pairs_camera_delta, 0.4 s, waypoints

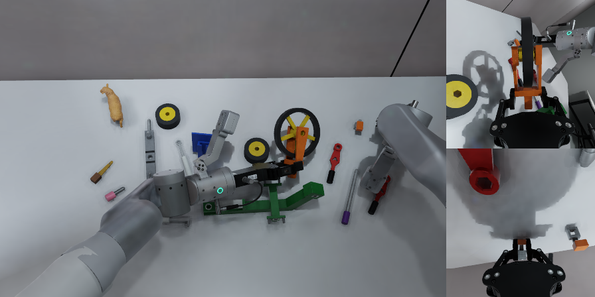R 387 -42 1171, 24 -3 97, -89 -42 20, 14. L 136 35 1072, 90 -20 38, 40 6 -92, 44. Camera 1052, 0 -44 -90

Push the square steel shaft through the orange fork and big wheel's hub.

R: position x=+0 y=-14 z=-30 rotation rx=-0.1 ry=-0.2 rz=+0.2 grip=-14 | L: position x=+0 y=+0 z=+0 rotation rx=+0.1 ry=+0.1 rz=-0.1 grip=-44
